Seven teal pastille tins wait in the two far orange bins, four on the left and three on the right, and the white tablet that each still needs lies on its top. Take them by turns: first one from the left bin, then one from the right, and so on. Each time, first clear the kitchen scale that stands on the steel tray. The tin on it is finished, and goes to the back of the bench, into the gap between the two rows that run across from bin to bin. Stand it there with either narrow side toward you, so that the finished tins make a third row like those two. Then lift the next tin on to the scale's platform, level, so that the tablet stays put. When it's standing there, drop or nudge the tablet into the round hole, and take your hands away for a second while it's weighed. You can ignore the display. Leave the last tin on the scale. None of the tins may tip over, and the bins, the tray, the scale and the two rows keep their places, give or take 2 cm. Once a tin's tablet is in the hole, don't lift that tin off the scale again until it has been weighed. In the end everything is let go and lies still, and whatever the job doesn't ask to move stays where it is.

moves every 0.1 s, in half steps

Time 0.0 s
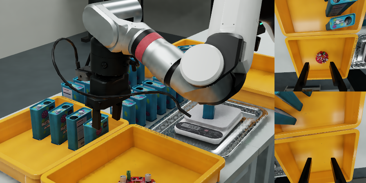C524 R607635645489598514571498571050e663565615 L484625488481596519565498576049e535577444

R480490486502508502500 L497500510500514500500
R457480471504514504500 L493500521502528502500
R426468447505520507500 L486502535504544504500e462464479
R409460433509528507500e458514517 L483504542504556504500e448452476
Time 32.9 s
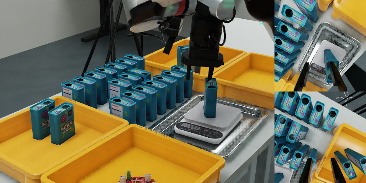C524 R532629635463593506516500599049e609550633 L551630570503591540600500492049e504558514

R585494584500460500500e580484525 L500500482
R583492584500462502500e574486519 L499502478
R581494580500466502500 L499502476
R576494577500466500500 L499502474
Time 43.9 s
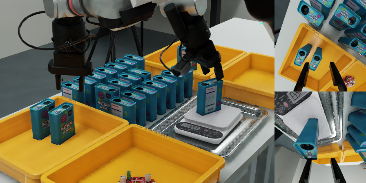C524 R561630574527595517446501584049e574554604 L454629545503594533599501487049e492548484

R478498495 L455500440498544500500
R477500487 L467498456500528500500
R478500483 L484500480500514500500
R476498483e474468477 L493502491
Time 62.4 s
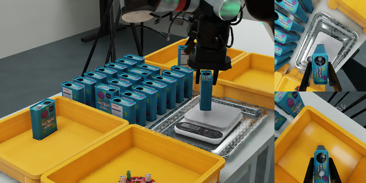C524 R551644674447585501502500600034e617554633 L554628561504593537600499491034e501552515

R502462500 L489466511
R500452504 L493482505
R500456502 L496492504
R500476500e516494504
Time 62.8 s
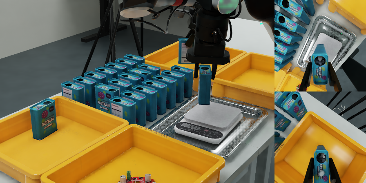C524 R552636674447585501502500600034e621550635 L553625561504593537600500491034e500550516

R500490502e508504499 Le502508496
Le502508496
R494496499
R494498499
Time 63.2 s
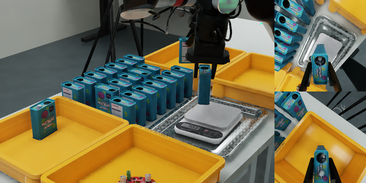C524 R552636674448585501502500600034e622550635 L553625562503593537600500491034e501550515

R496496502
R498496502
hold
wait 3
R500478502 L482480502500492500490
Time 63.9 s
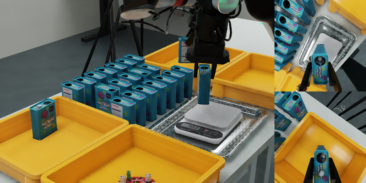C524 R552635674447585501502500600034e623549636 L553624561503593537600500492034e500550514

R500458502 L462460502500486500490
R499434492 L423448507500474502490
R498422480 L394448508500462502490
R502434466502496500490 L372466511502454502490e467474434
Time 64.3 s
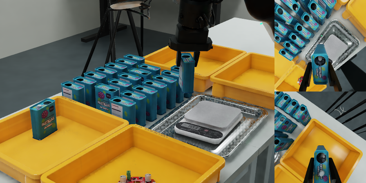C524 R551622672447585501502500600034e628542638 L536615563495593537599500513034e494543507

R505450454502494500490 L364486510502452500490e476488433
R506470446500494500490 L363502504500452500490
R504478450500494500490 L364502506500452500490
R504486450500494500490 L366500507500452500490
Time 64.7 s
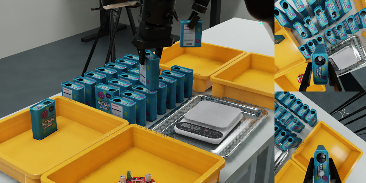C524 R552615662447585499499500600034e635536639 L508615564483593533589500545034e491540497

R504490450 L364498506500452500490
R506496448500494500490 L366500507500452500490e501508490
R506500446500494498490 L366500507500452500490e504514502
R506502446498496498490 L387528505500458498490
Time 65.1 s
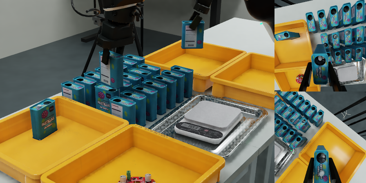C524 R552613651447585498496500600034e638533639 L481615565472593526569501572034e491542495

R504502446498494500490e512504497 L405552507500464498490
R506504448e512504497 L449594504500480500490
R504502448500496500490 L484620502500492500490
R504502448500494500490 L506622497
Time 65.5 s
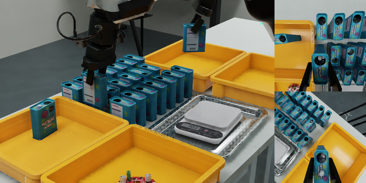C524 R552613641447584496493500600034e640533639 L470634566469593522559500581034e494550500

R506504446500494498490 L504604496
R506504446 L504568500e526544515
R506504446500494500490 L506540499e519532508
R507504438500492500490 L504516502
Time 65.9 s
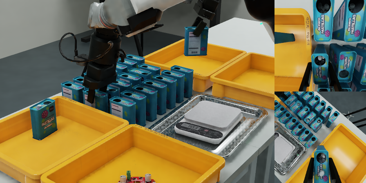C524 R553613630447584495490499599034e640533638 L471646566469593522559501581034e499557503

R508504428498494498490 L502506502
R508504400498492498490 L502500504500500500514
R508504380500488500490 L502500504500500500507
R507502366498486500490 L502482502
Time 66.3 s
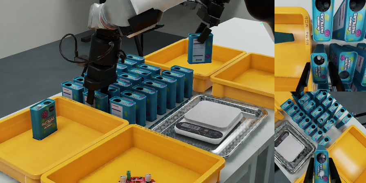C524 R554613610447585492485499599034e638538638 L471646566470593521559501581042e499557503

R507502366498486500490 L500466500
R506504364498486500490e452582482 L498444502
R508508364498488500490e441594471 L498432502
R508520364498488500490 L498440504
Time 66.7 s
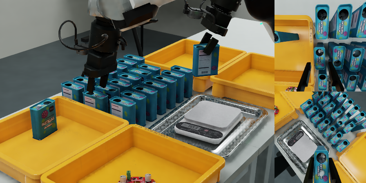C524 R555615584448585489477499597034e628553634 L471635566470593521559501581040e496553500

R509534370498486500490 L498454502
R506552392498488500490 L500478500
R508566414498492500490 L498492502
R510576447
